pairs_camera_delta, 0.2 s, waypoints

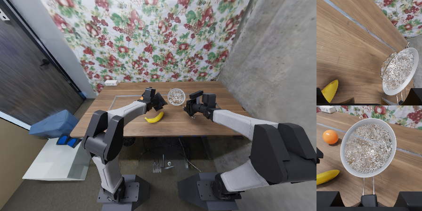R 216 30 677, -45 -20 87, 86 -36 36, 27. L 49 2 683, 49 -12 87, 68 -57 -46, 50. Camera 634, -2 -69 -73

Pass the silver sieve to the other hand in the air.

R: position x=-2 y=-4 z=-7 rotation rx=+1.1 ry=-0.5 rz=+0.3 grip=-27 | L: position x=+11 y=-16 z=-10 rotation rx=+2.7 ry=+1.7 rz=+0.1 grip=+1
